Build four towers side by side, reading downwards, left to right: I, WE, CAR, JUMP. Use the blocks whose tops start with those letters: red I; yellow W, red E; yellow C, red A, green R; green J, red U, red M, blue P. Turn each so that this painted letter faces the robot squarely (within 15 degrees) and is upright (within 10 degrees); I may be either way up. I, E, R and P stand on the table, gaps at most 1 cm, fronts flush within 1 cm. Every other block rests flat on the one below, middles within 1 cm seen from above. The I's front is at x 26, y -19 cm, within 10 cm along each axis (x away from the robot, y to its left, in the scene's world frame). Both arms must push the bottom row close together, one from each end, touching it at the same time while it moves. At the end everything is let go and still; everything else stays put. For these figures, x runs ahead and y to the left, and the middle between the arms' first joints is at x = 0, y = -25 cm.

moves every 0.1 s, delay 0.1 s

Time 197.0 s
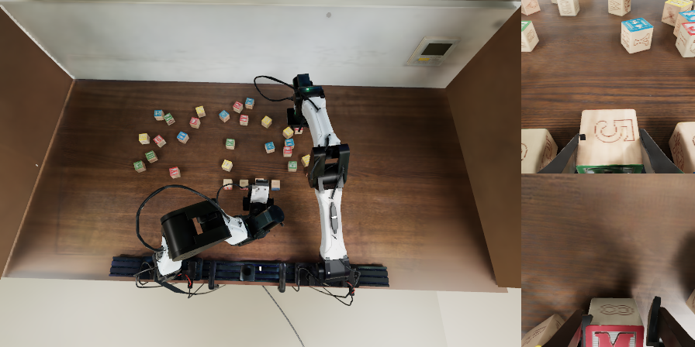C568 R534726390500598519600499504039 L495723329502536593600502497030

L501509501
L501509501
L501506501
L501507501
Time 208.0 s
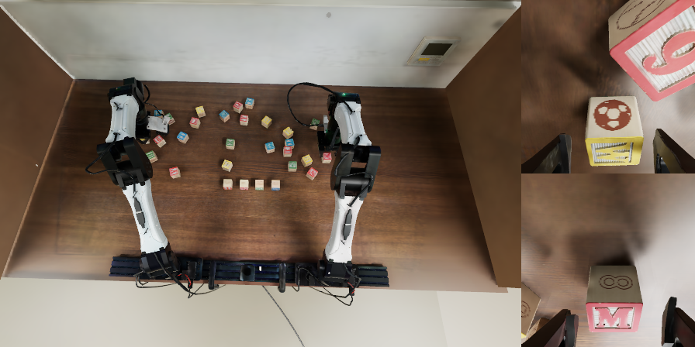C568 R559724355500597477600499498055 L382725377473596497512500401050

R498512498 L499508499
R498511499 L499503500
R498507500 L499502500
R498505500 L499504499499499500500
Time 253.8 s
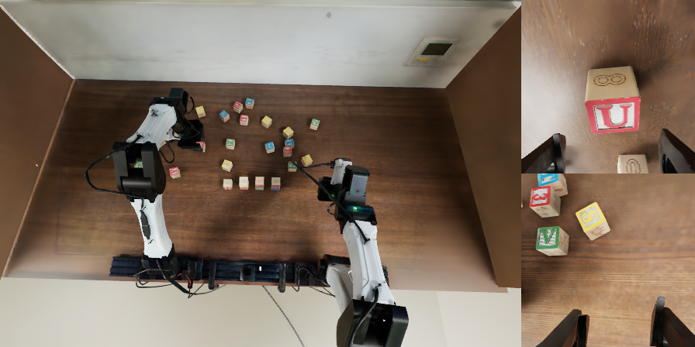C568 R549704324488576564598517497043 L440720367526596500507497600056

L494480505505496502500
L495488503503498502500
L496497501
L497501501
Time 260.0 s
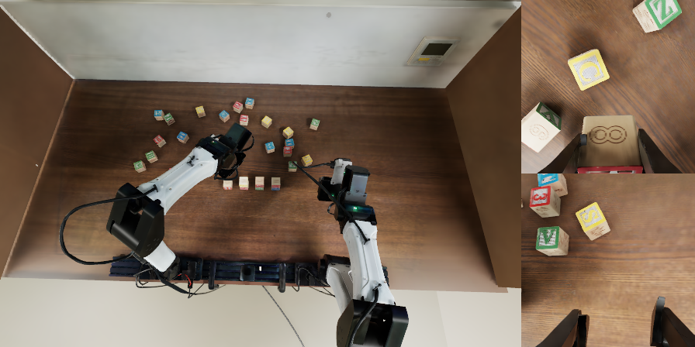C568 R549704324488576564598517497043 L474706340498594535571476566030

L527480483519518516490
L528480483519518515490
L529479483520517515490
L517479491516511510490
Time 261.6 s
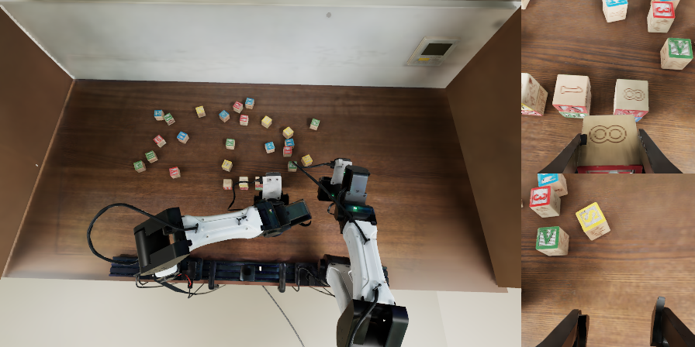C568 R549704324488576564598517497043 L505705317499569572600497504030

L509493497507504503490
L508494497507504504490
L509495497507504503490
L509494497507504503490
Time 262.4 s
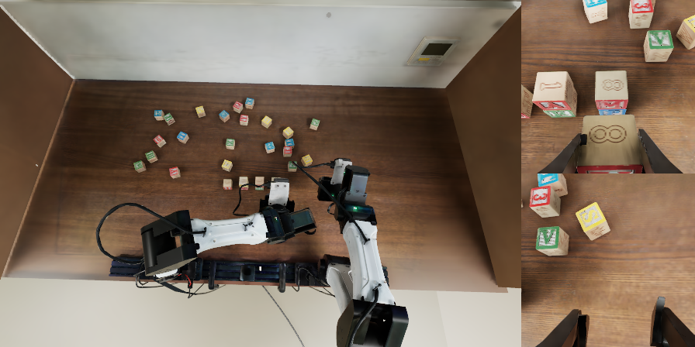C568 R549704324489576564598517497043 L508706314501566575600501498030

L502492500505500501490
L502492500505500500490
L502493501504500500490
L501494501
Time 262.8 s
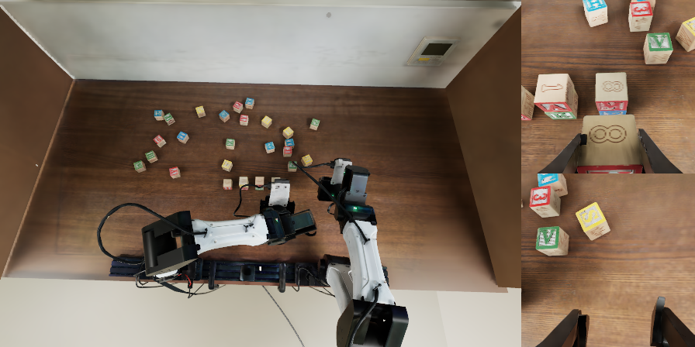C568 R549704324489576564598517497043 L508705314501564577600502497030

L501496501
L502497500
L502497500
L502498500
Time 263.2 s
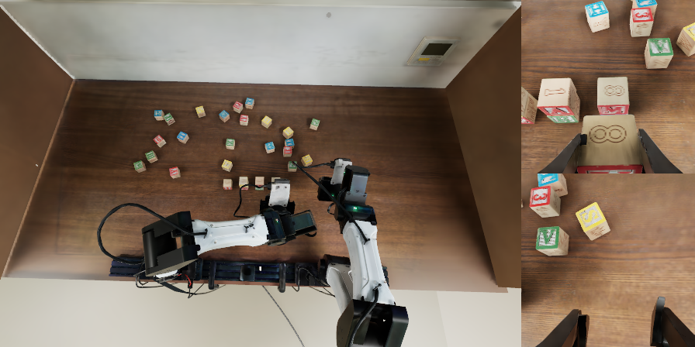C568 R549704324489576564598517497043 L508704315500562578600503498030

L502498500
L502498500
L502498500
L502498500
L502498500
L502498501
L502498501
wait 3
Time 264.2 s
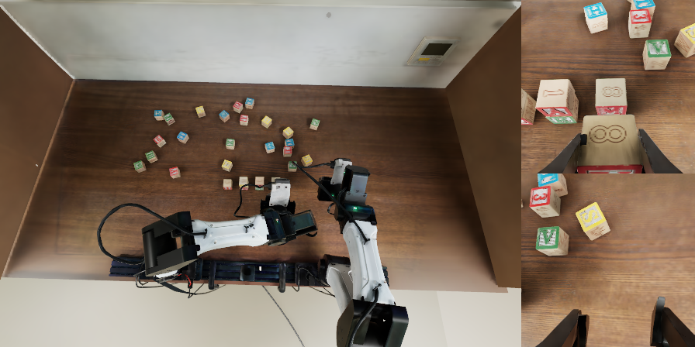C568 R549704324489576564598517497043 L509704315501562578600502498030

hold
L500501508506500499490
L500501515512500499490
L491506520517499503490
L482512521518498508490
L479514522519498511490
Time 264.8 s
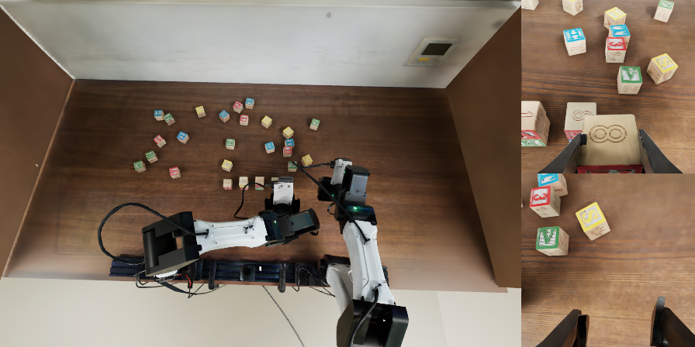C568 R549704324489576564598517497043 L515701319510548587599488495030

L477515524519497513490
L476516523518496515490
L476518521516496516490
L476519513509497518490
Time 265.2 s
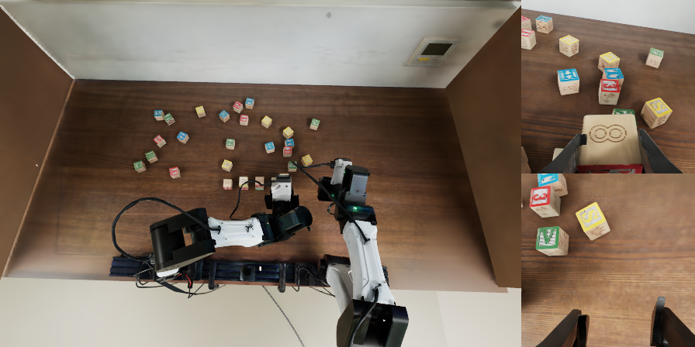C568 R549704324489576564598517497043 L515700327510526596598481495030

L478519506502497519490
L483515502500498514490
L486512501499498509490
L487513501499498507490
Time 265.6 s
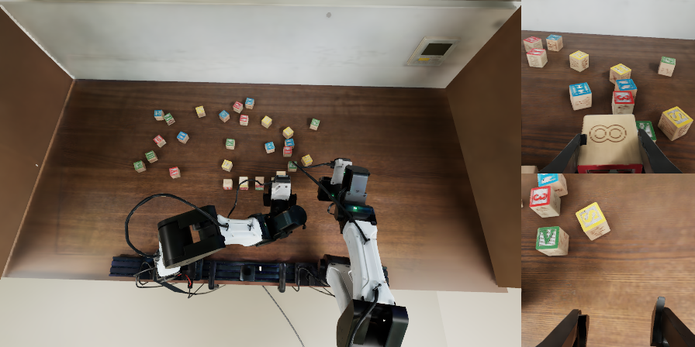C568 R549704324489576564598517497043 L513701328506523597600492495030

L487514501499498506490
L489517501498498506490
L493518501498499505490
L497514500499500503490
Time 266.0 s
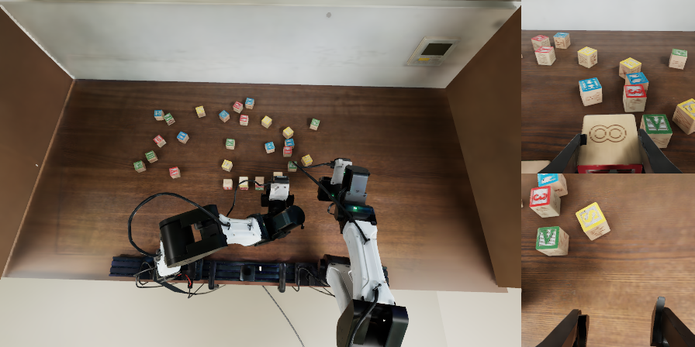C568 R549704324489576564598517497043 L510705329504524597600499497030

L498512500
L498510500499500501490
L498510500
L499509500499500501490
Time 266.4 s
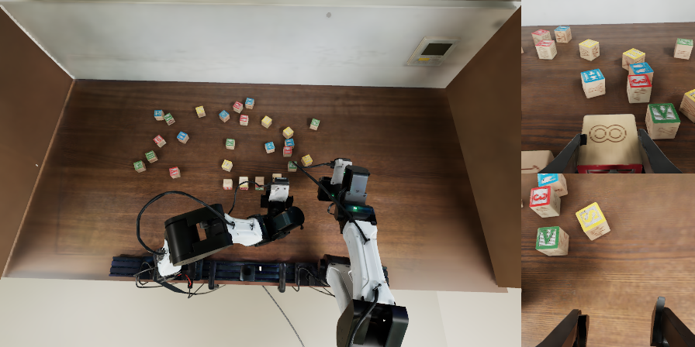C568 R549704324489576564598517497043 L510709329503525597600501497030

L499509500
L499508500
L499505500
L499504500
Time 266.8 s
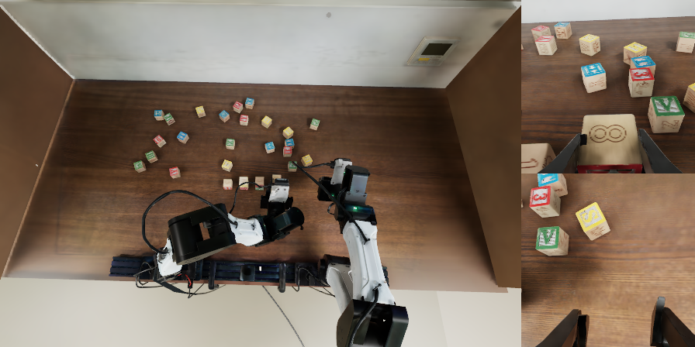C568 R549704324489576564598517497043 L509711329503525597600502497030

L499503500
L499503500
L499503500
L499503500
L499503500
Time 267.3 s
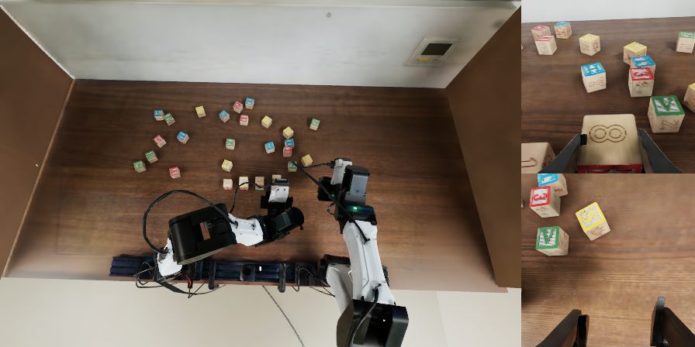C568 R549704324489576564598517497043 L509711329503525597600502497030

L499503500
L500502500
L500502500
L500502500
L500502500
L500502500
L500502500499500501516
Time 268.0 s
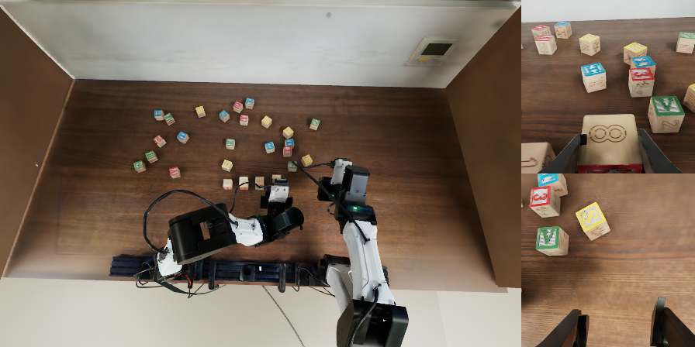C568 R549704324489576564598517497043 L509711329503525597600501497030

L500502500500500501516
L500501500500500500510
L502496500
L503494500
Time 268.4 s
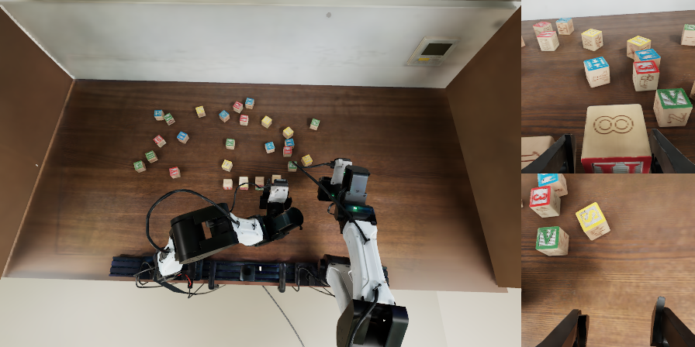C568 R549704324489576564598517497043 L509713329502526596600504497044

L503494500
L503483500501500496500
L503472500502500494500
L503461500503500491500
L504452501504500489500
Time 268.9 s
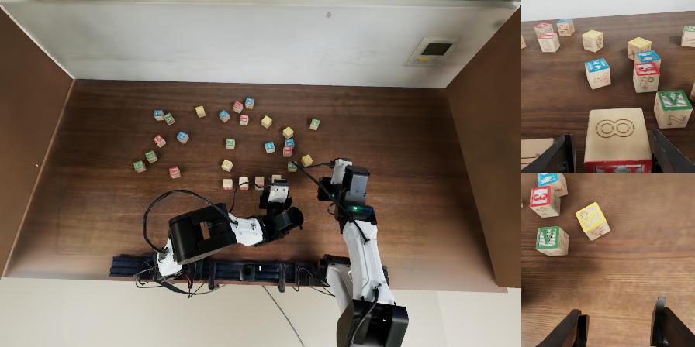C568 R549704324489576564598517497043 L509709329502525597600502497044

L503449497503500492500
L502447494502500495500
L494454494495502495500
L487461496490502495500
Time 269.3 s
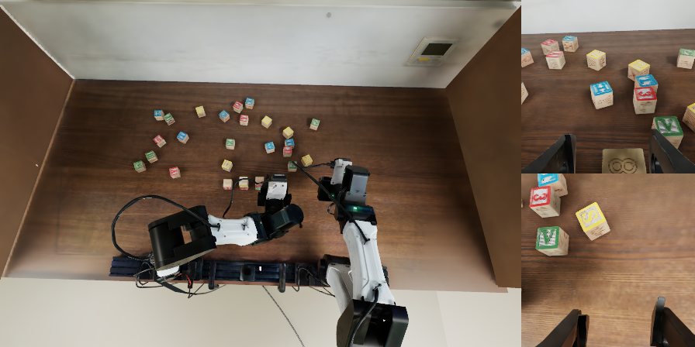C568 R549704324489576564598517497043 L506699328502528596600505497044

L483472501484504493500
L483481507480504491500
L483489510478505492500
L487493510477507493500
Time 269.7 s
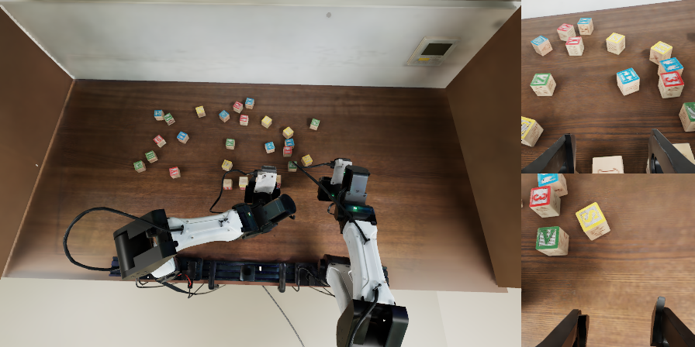C568 R549704324489576564598517497043 L495696329500548588599509495044

L489497510476508494500
L490498510475509495500
L491499510476510497506
L492499511476511497506
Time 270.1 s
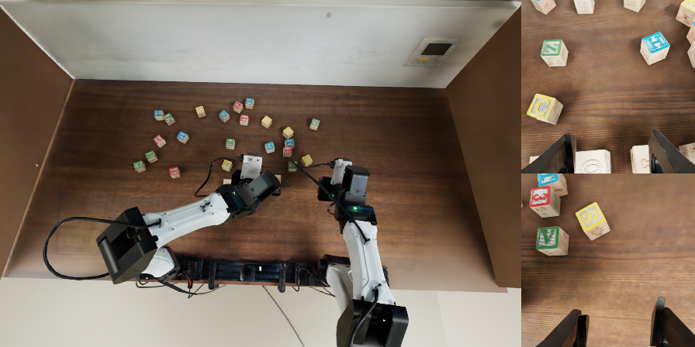C568 R549704324489576564598517497043 L485700333500571570599509491047

L493499511476512498500
L493502512476512499500
L494509512476513500500
L493512512475513500500
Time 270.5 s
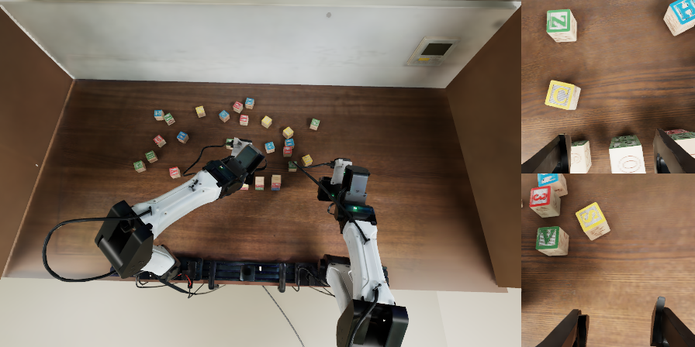C568 R549704324489576564598517497043 L477703337500588548598508485050

L492512513476513500500
L492510515477512500500
L492511515477512500500
L493511516478512500500
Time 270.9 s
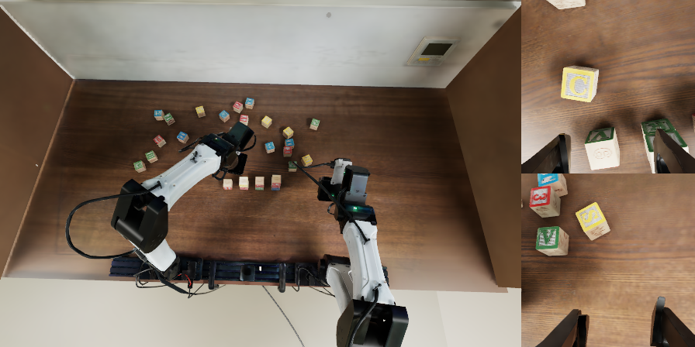C568 R549704324489576564598517497043 L470709341496598520597509477050

L499506512486510498500
L500505511488510497500
L499504509488509498500
L498506512488508499500
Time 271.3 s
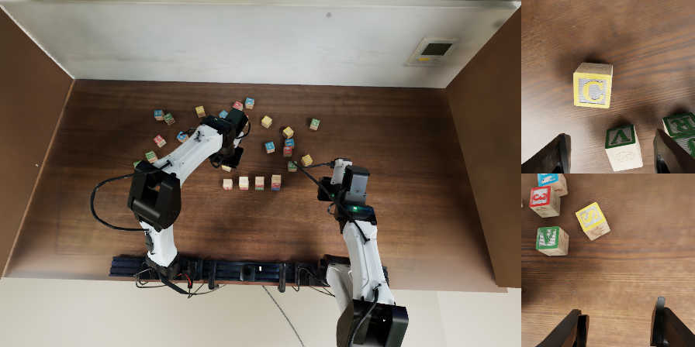C568 R549704324489576564598517497043 L467713344495600502595506469050

L498506509491506499500
L501504508493506498500
L502502507494505498500
L502503507493505498500
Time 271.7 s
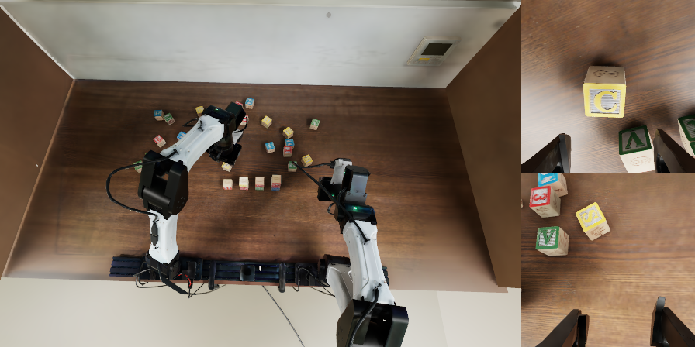C568 R549704324489576564598517497043 L465715346492599491594504465050

L501505506493504499500
L500505506493504499500
L501504505494504499500
L502501505497503498500
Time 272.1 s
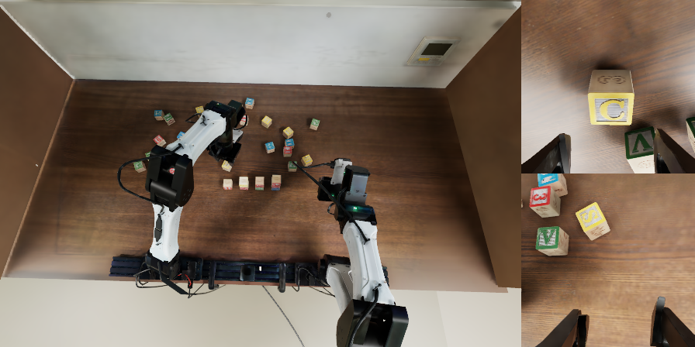C568 R549704324489576564598517497043 L464718347490598483593503463050

L504499504499503497500
L504497503500502497500
L504497503500502497500
L503497503
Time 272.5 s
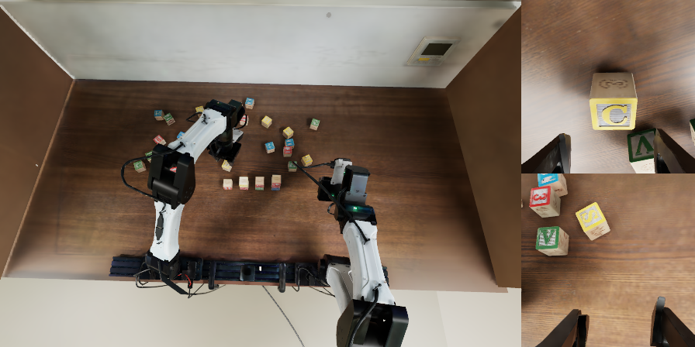C568 R549704324489576564598517497043 L464718347490598482593502462050

L503497503
L503498502
L502499501
hold
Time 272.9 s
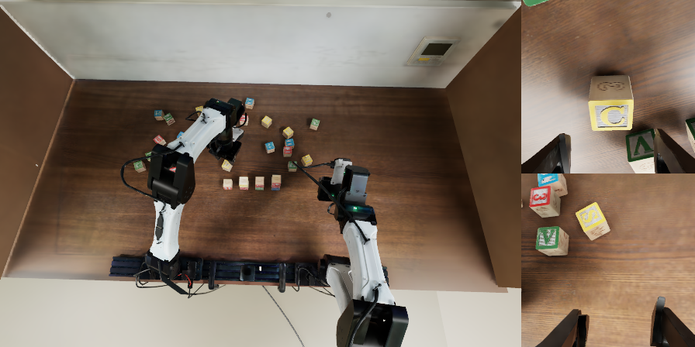C568 R549704324489576564598517497043 L465718348492598483592500461050

hold
hold
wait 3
L500508500498499501500
L500514500497498502500
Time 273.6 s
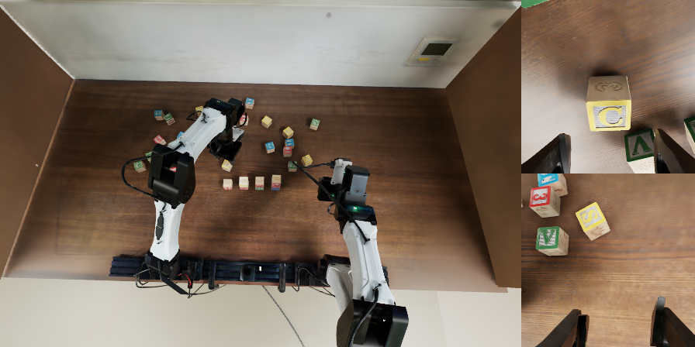C568 R549704324489576564598517497043 L465718348492598482592500461050

L500513499497498502500
L500513499498498501500
L501510500499498501500
L501511501
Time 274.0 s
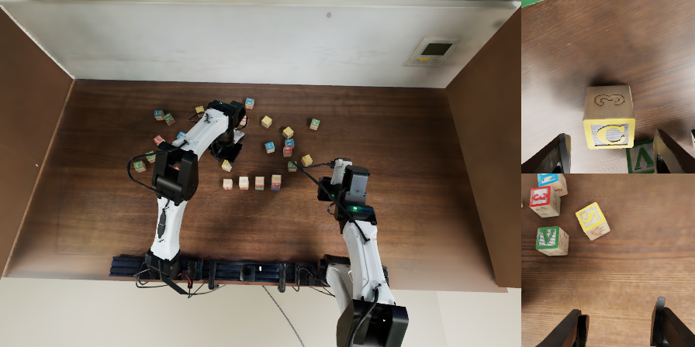C568 R549704324489576564598517497043 L464722348491597478592500461050

L501511501
L501510500499498501500
L500510500
L500511501
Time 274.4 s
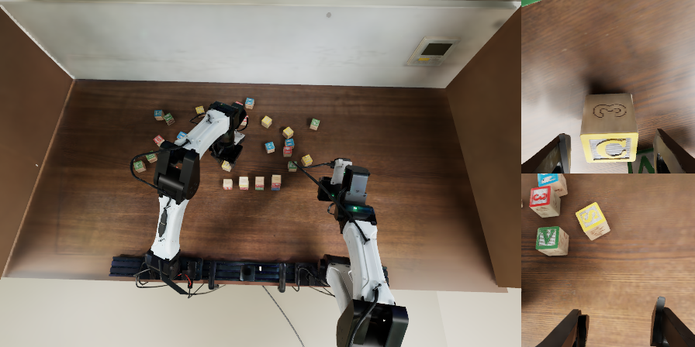C568 R549704324489576564598517497043 L464725347490597476592500461050

L501508501
L500507500500498501500
L500507500
L500506500
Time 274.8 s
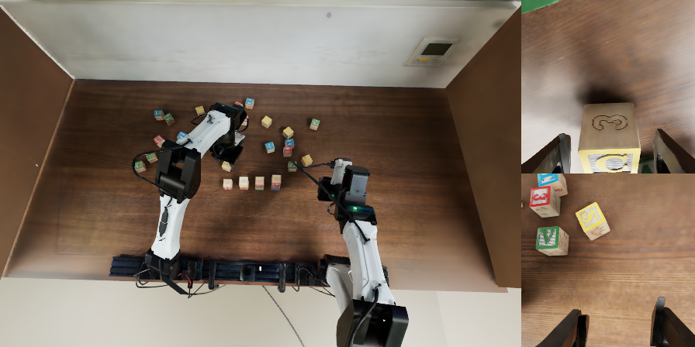C568 R549704324489576564598517497043 L464727347490596476592500461050

L500504500
L501503501
L501503501
L500502500
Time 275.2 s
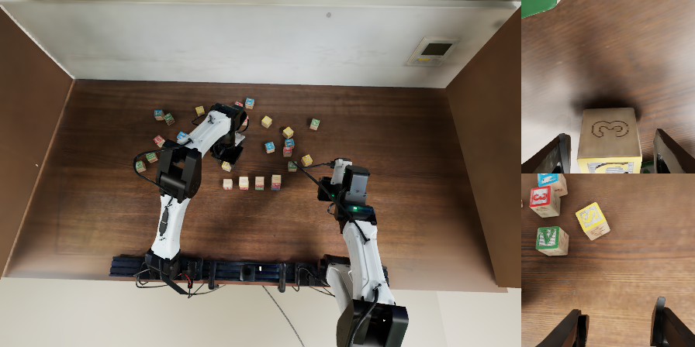C568 R549704324489576564598517497043 L465727348490597476592500461050

L500502499
L499502498
L499502498
L499502497
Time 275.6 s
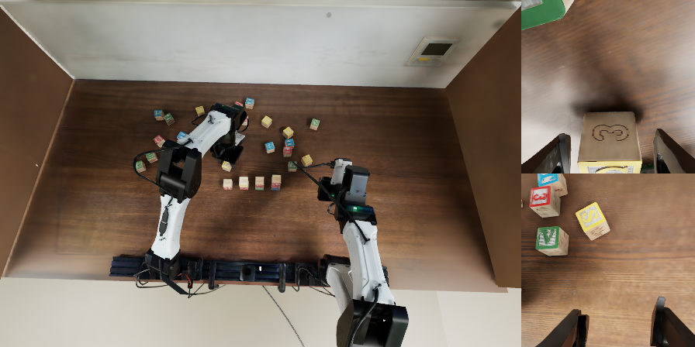C568 R549704324489576564598517497043 L465728348490597477593501463050

L499501497
L499501498
hold
hold
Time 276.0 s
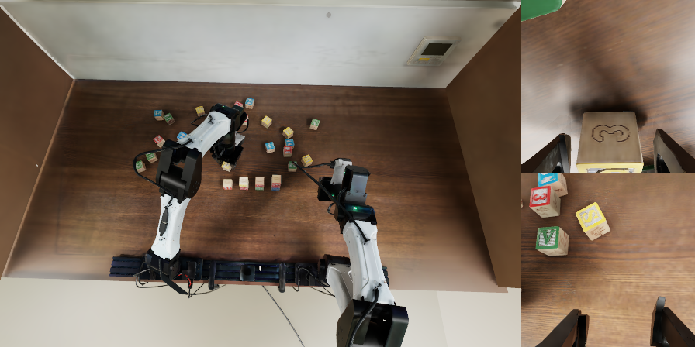C568 R549704324489576564598517497043 L464728347490597476593501463050

hold
hold
L500499500500501500470
L501499500500501500470
L501499500500501500486
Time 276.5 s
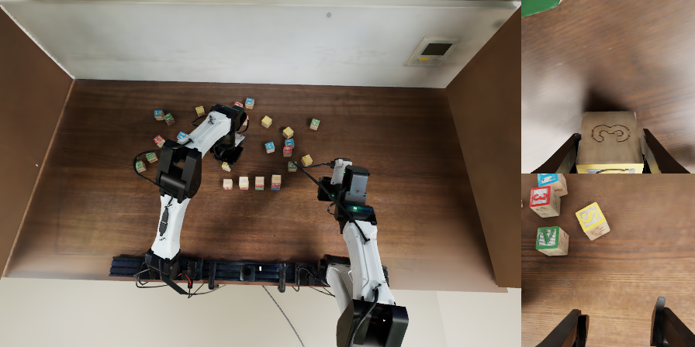C568 R549704324489576564598517497043 L464728347490596476593501463030

L500499501500500500491
L500499501500500500491
L501500501500500499491
L501489502502501499490
L501479501503501498490
L501464502506501497490
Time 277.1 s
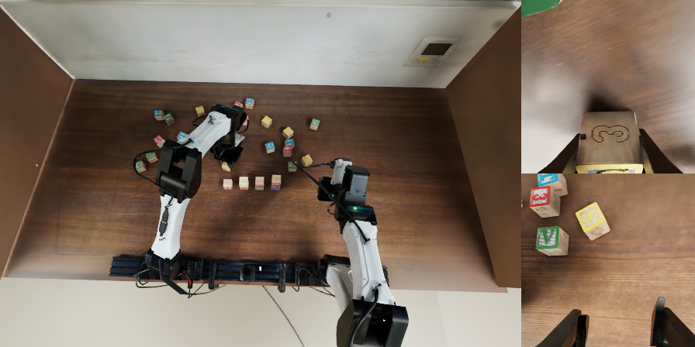C568 R549704324489576564598517497043 L464728347490596476593501463030

L501448503509500496490
L503441496516499495490
L505442489521497495490
L507450478523494495490
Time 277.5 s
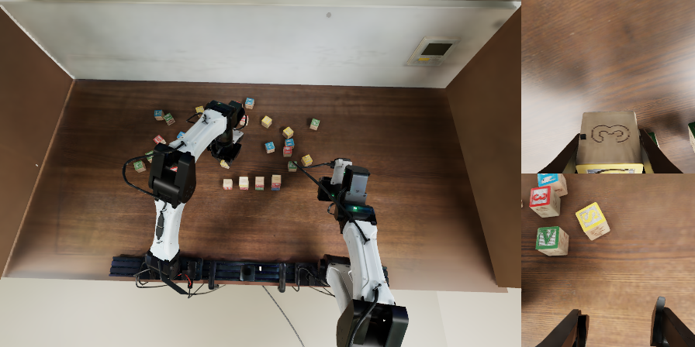C568 R549704324489576564598517497043 L464716346494599486593500464030

L511459472524493496490
L514467468524491497490
L515470468524489497490
L517475470525488497490
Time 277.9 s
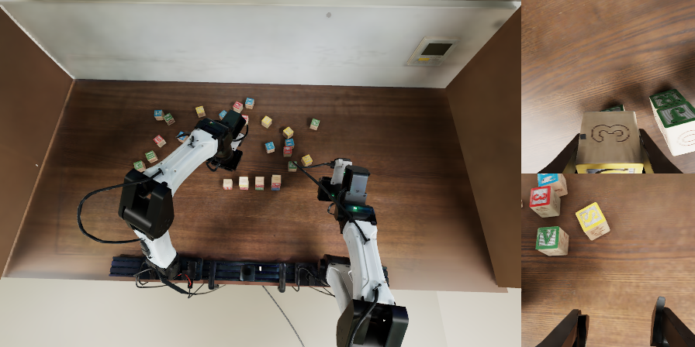C568 R549704324489576564598517497043 L470706336501599513595503468030

L518478472525487497490
L519483473525486497490
L519486475526485497490
L519490477527485496490
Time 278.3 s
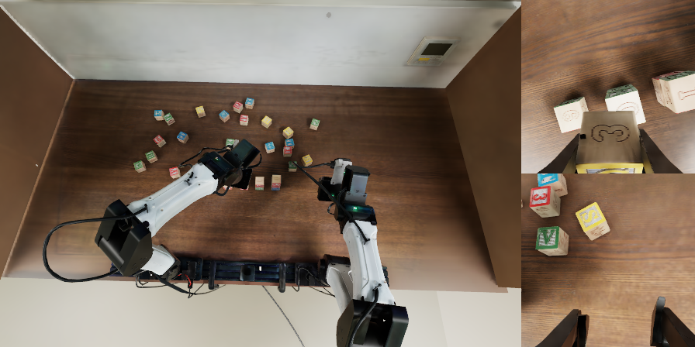C568 R549704324489576564598517497043 L480702325506592538597505474030

L518492480527484496490
L507491490520486497490
L505491495520486497490
L507491497520488496490
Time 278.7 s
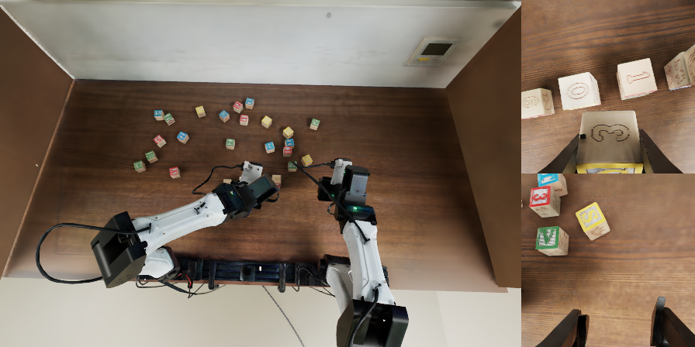C568 R549704324489576564598517497043 L487703319505583556598505484030

L509494493519490497490
L504496496515491498490
L502499499513491499490
L501501501511492499490
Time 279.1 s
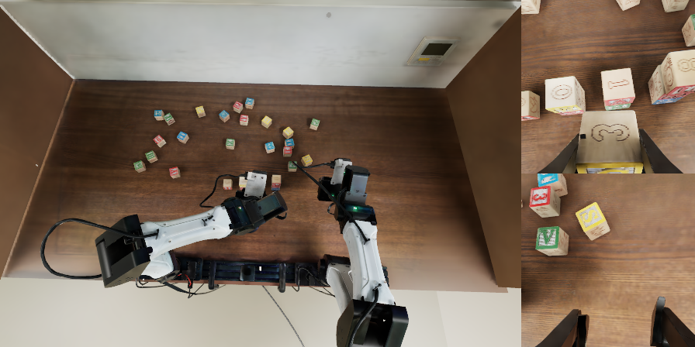C568 R549704324489576564598517497043 L492702316505574568599503489030

L502501500510494499490
L501501500509494500490
L501500499509495500490
L502500500509495499490
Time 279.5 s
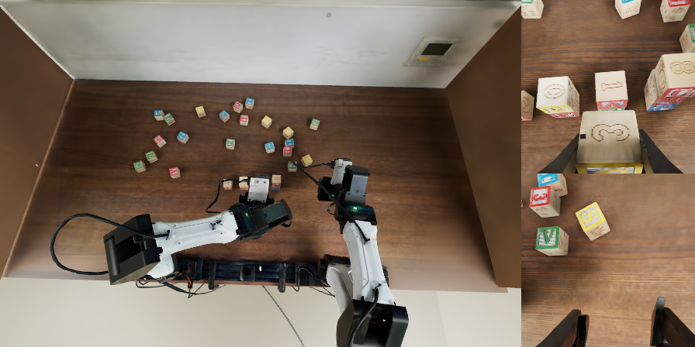C568 R549704324489576564598517497043 L494704315503569572600503493030

L503499500509496499490
L500500500507496500490
L497499500505497501490
L496497501504498500490
